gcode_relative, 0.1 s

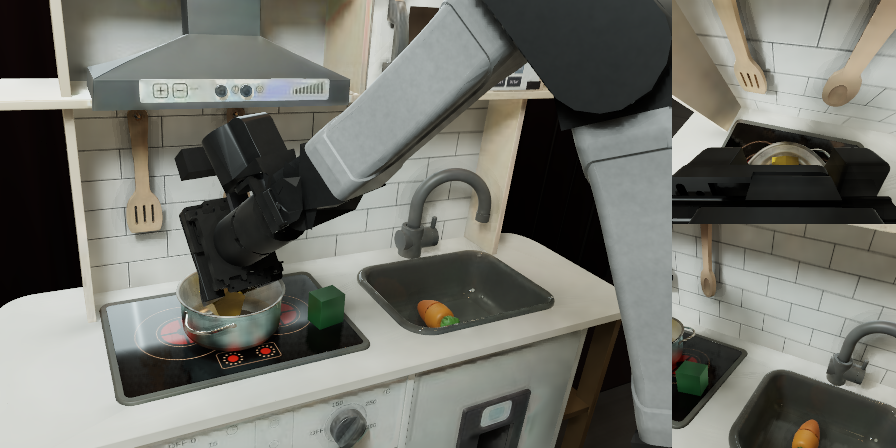R 462 197 37, 78 16 -61, 20 -98 0, 36. Camera -115 347 387, 82 -42 -39, -43 -90 6

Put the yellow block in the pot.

G91 G1 X0.5 Y0.1 Z0.7 A-0.1 B-0.2 C0.3 S51.4
